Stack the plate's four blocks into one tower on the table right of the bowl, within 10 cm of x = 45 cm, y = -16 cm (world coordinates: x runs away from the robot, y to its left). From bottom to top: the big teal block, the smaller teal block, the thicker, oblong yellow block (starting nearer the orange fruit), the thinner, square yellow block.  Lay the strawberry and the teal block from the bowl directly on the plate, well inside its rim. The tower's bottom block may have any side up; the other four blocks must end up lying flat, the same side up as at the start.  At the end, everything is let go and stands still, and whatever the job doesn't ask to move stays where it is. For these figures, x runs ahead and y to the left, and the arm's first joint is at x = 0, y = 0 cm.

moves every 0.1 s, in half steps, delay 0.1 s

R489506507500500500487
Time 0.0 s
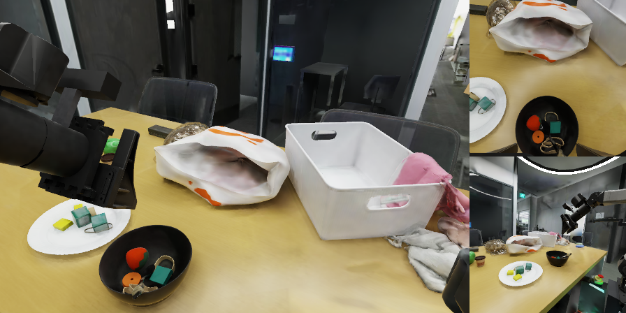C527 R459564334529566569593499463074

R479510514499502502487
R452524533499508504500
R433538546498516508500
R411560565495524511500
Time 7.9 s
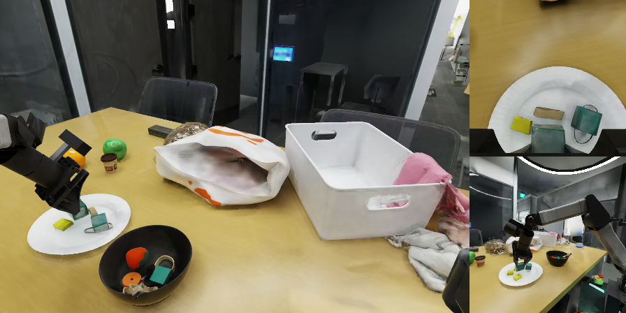C527 R406607383533583545576505435035

R608372435508490500490
R649400431509488499490
R669430435507488498490
R660456445507484498490
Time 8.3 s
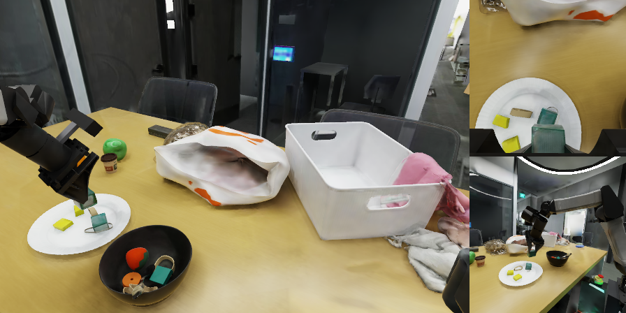C527 R423592373532583545576506435035

R647466451509478499490
R640470453511476497490
R639466455514474496490
R643466456514474494490
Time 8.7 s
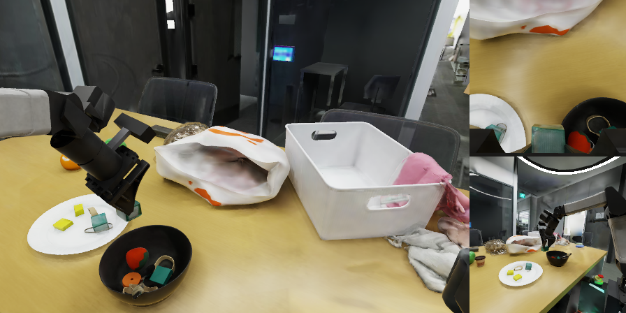C527 R451592362530585544577505436035

R645470459515474492490
R645482459515476492490
R643492458513476492490
R640512462513478492490
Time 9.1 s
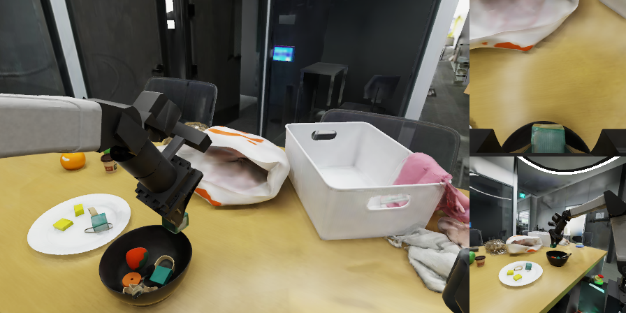C527 R477591354528584547579507439035

R638536465511478491490
R617566475507480492490
R598582482507482492490
R561580494507486492490
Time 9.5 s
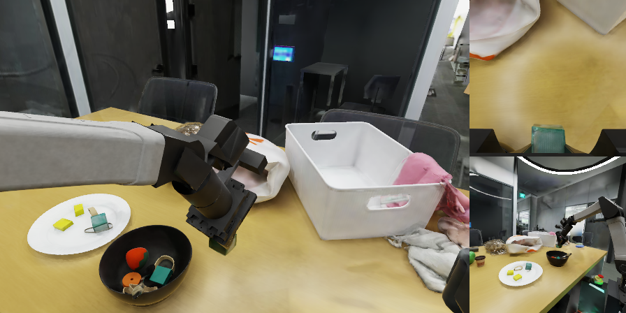C527 R500598345527582550581508442035

R535576501506488494490
R517560507506490494490
R512548508506492494490
R508534507506494494490
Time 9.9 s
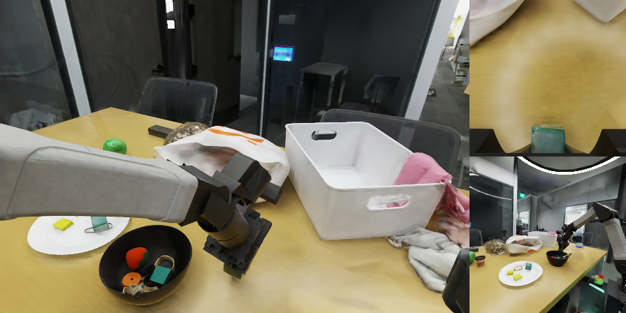C527 R505611343525582551583509445035

R507526504504496495490
R506520502504496495490
R504518499
R501518498
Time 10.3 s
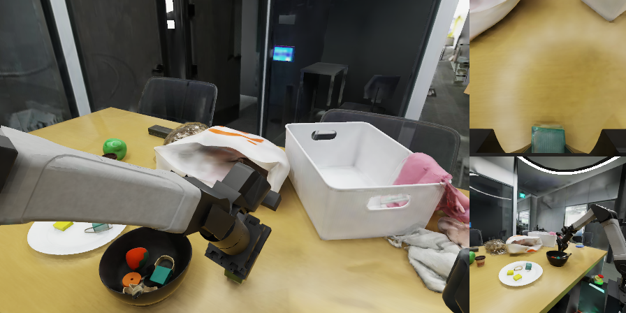C527 R506614344525581552584509446035

R501518496
R501516496
R501512496
R501510496
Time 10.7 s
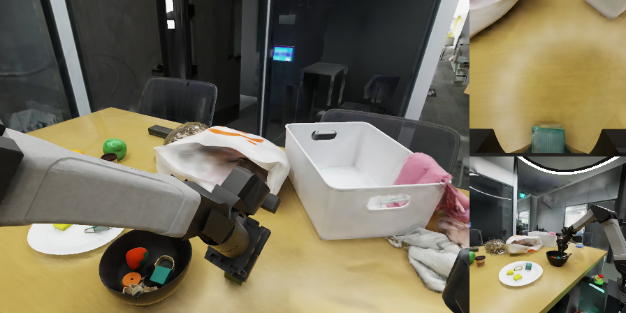C527 R506615344526581553584509446035

R501508496
R501510496
R501510496
R501508496
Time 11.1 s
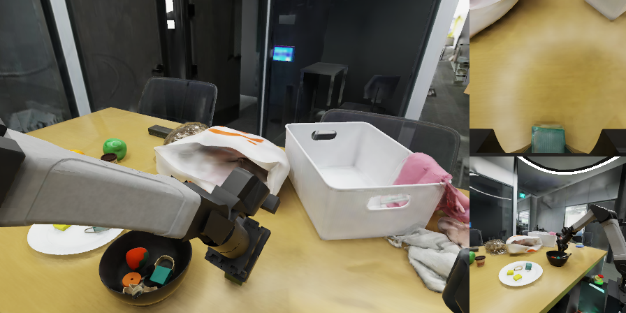C527 R506616344526581553584508446035

R501504496
R499504496
R499504496
R500504494
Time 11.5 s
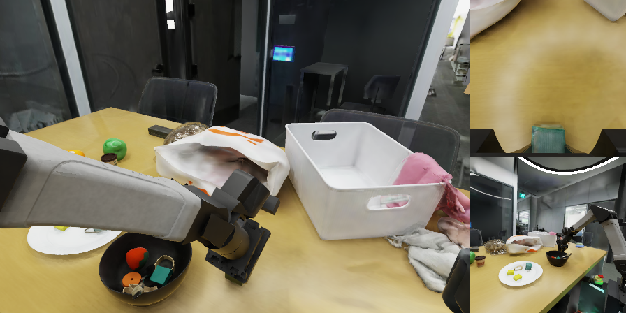C527 R506616345526580554585509447035

R500504494
R498504493
R498504493
R498504493
R498504493
R498504493496502501521
R498504493496502501521
R500504494496502501520
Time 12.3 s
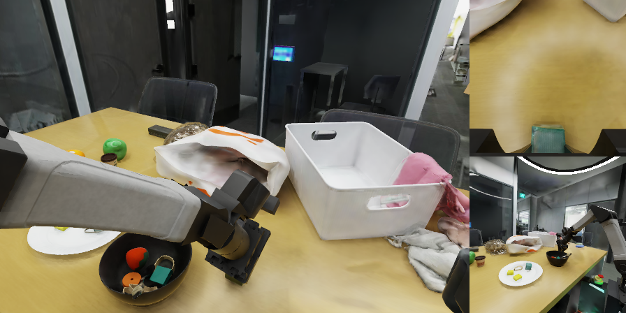C527 R506616345525580554585509448044

R501500498
R502496501
R502496501
hold
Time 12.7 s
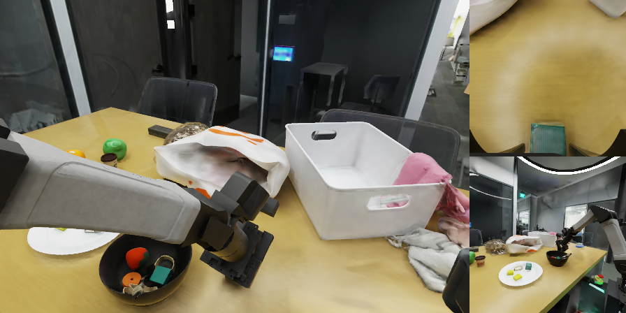C527 R505617344525580554585508448055

R499496502
R497480501
R497464501
R488426498502498501500
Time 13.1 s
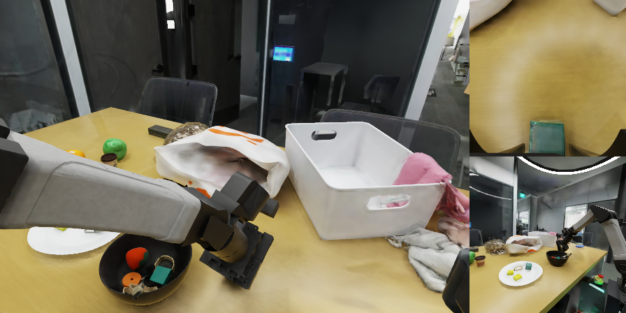C527 R505617343525582552584508447055

R478394495502496501500
R436372511507478498500
R398358531513462493500
R358378552518442491500
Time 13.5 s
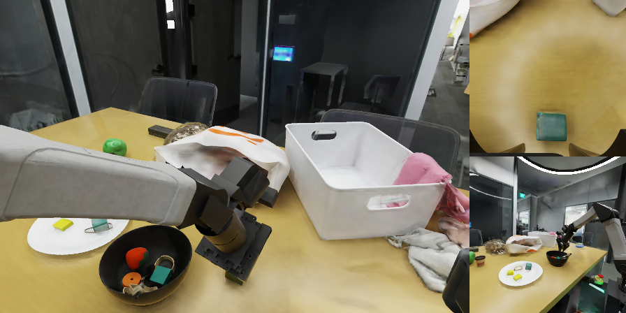C527 R501609342522583551586508449055

R333408566519428493500
R322446562518420497500
R319474551513416498500
R321486545513416500500
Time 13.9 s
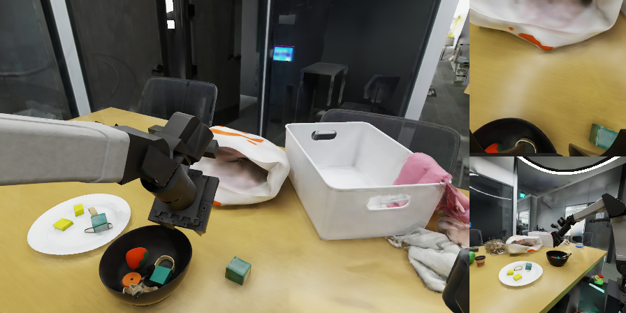C527 R478596354507578562598506482055

R324482548515416498500
R327478553518420497500
R330480556520424498500
R346492559519436500500
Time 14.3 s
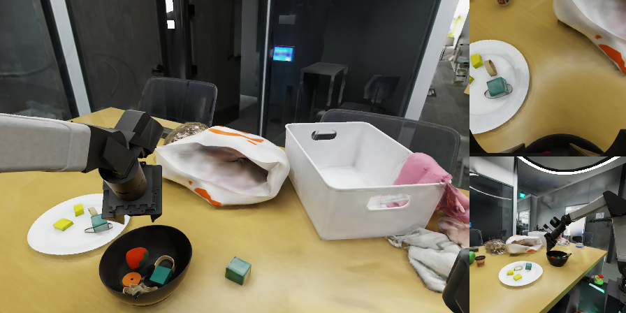C527 R451597362482577561597505523055

R363502562516446501500
R400518565515464500500
R427524565516478501500
R456518553516488503500
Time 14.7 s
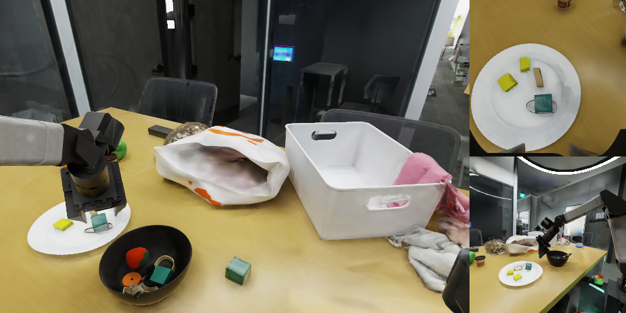C527 R430602368467577555588504547055

R476508545514492502500
R487496536514496502500
R489486530514496502500
R489478528514498502500
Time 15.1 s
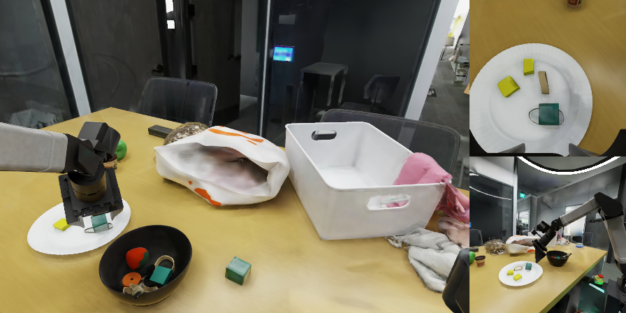C527 R427607371465577554586504550055

R488478526514496502500
R488480524513496504500
R488480524511496504500
R490482520511498504500
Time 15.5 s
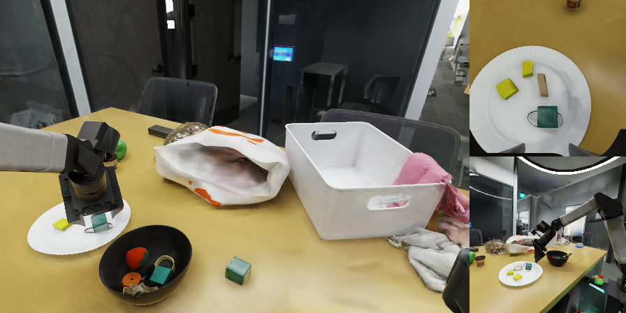C527 R427606372465576555586503550055

R490484514508498502500
R492490506
R496494501
R499496497
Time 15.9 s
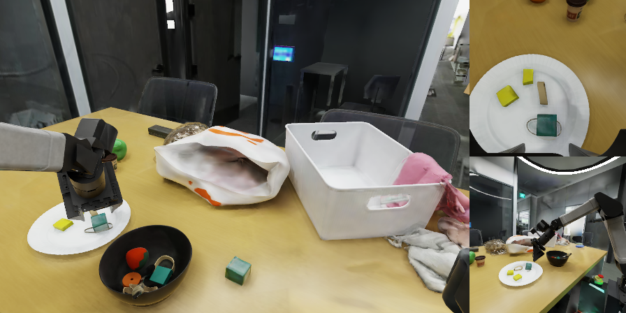C527 R425605374464573558586501552055

R501496498
hold
hold
hold
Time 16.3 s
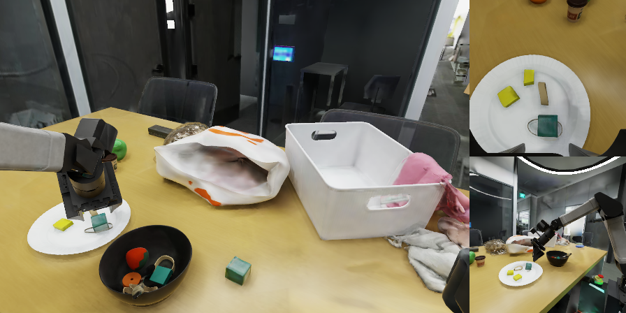C527 R425605374463573558586502552055

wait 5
R495508509500500500494
R490518518499500502494
R485534529
R481556536499500502500
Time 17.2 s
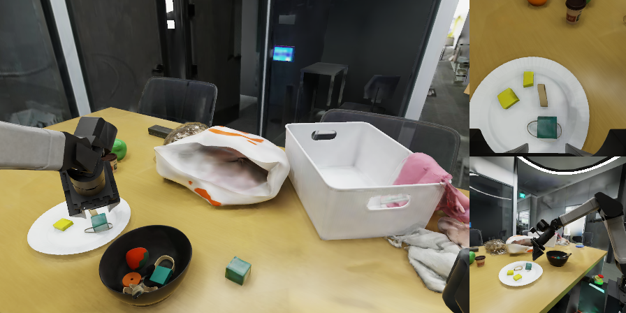C527 R425604376463572559586502551048

R480568530
R483566520
R491550516
R495540515
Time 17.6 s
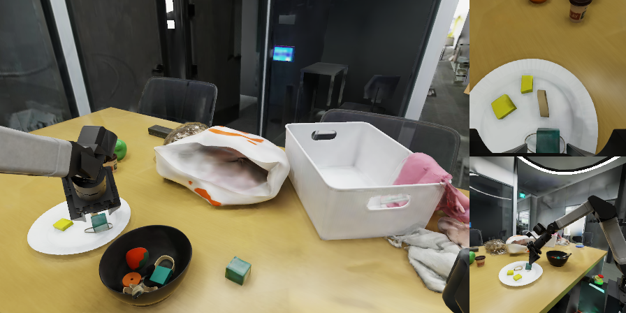C527 R422610379462572558585503552049

R496536511
R496538507
R497536501
R498534499
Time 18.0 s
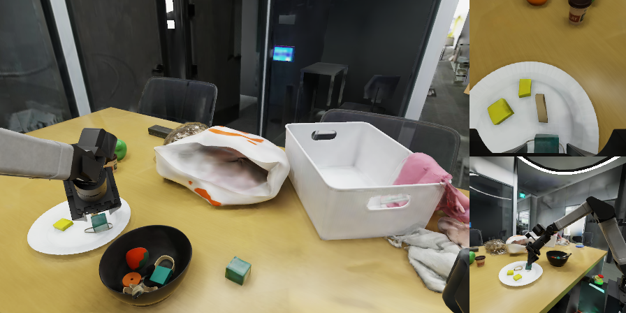C527 R421611381462571559585503552049

R501534498494500498500
R501536496494500498500
R499536496492500498500
R499530496494500498500
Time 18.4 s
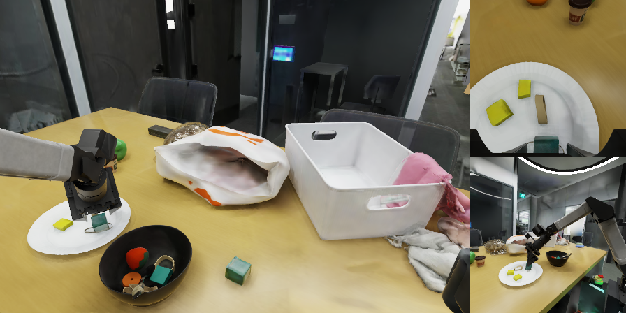C527 R421613381462571559585503552049

R499518496
R503506499
R503502499
R503502499
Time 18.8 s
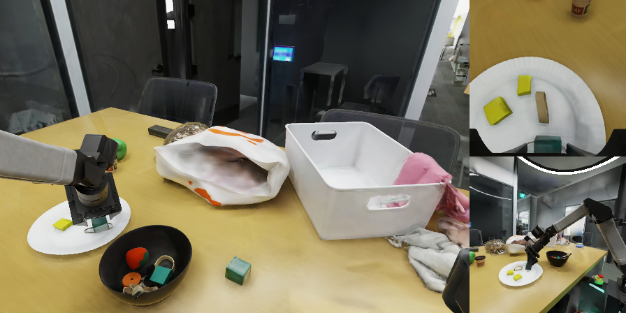C527 R421615381461572558585504552049

R503502497
R501502496
R501502496
R501502496
R501502496
R499502497
hold
